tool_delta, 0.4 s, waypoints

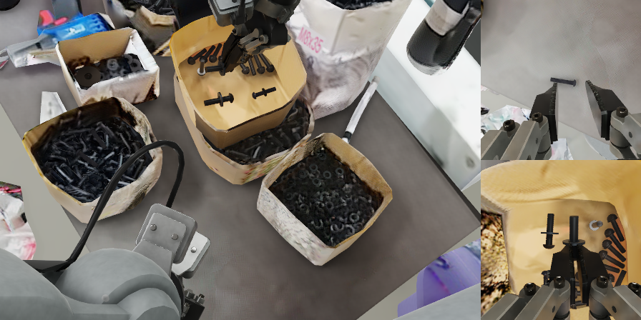R 58 734 471, -32 94 -12, -36 0 93, 7. L 1 793 187, 13 96 25, 90 -1 -43, 25. Camera 860, 9 90 42, 99 -10 0

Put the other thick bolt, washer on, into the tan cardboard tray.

R490503530499501500493 L499504506506495477499
